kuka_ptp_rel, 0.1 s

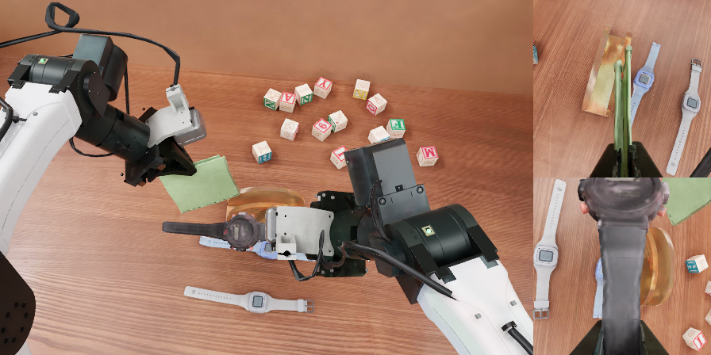R joints 24 79 70 -49 -19 -71, 292 -56 224, 31 50 -81, 92 7 39, 18. L joints -3 111 101 -73 40 64, 384 125 213, 8 -66 -75, -94 -30 17, 5. Camera 40 -17 805, 50 3 -87, 10 -99 2

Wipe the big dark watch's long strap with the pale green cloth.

R: GRIP(0.0)
L: PTP_REL {A1 -2.62, A2 0.99, A3 1.76, A4 0.15, A5 -2.00, A6 -0.57}
L: GRIP(0.0)
